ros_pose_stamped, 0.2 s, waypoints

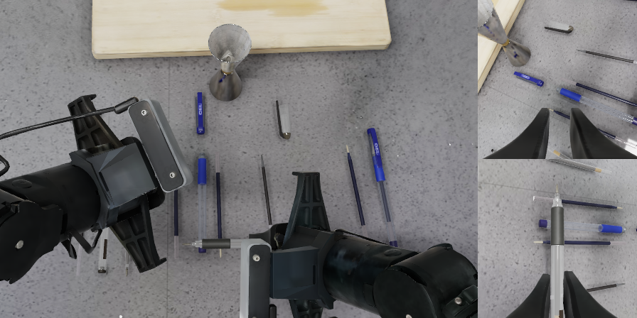R 265 -58 69, 31 48 -82, 94 0 35, 10. L 334 44 126, 43 -48 -76, -88 -40 -24, 14. Camera 154 5 718, 30 -6 -95, -2 -100 6
right_pose: {position: {x: 0.2652, y: -0.0584, z: 0.0692}, orientation: {x: -0.643, y: -0.706, z: -0.293, w: 0.050}}
right_gripper: {position: 0.0097}
left_pose: {position: {x: 0.3337, y: 0.0442, z: 0.1261}, orientation: {x: 0.767, y: -0.541, z: 0.336, w: 0.079}}
left_gripper: {position: 0.0139}

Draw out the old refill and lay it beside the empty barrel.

right_pose: {position: {x: 0.2645, y: -0.0613, z: 0.0714}, orientation: {x: -0.637, y: -0.712, z: -0.291, w: 0.046}}
right_gripper: {position: 0.0000}
left_pose: {position: {x: 0.2847, y: 0.0597, z: 0.0930}, orientation: {x: 0.693, y: -0.654, z: 0.298, w: 0.064}}
left_gripper: {position: 0.0193}
